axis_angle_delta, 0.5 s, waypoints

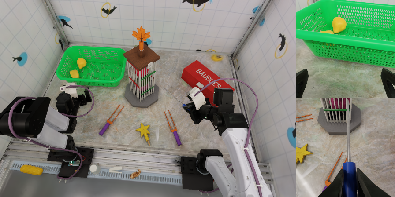R 214 -205 175, 52 53 -67, 72 -69 1, 16. L 317 343 81, 94 16 -29, 18 -98 5, 96. Camera -156 -47 829, 52 2 -85, 8 -100 2

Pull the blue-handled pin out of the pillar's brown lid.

right position: 3.7 -3.3 -9.9; rotation: -0.57 -0.80 -0.16 1.4; gripper: 0.8
left position: 0.0 0.0 0.0
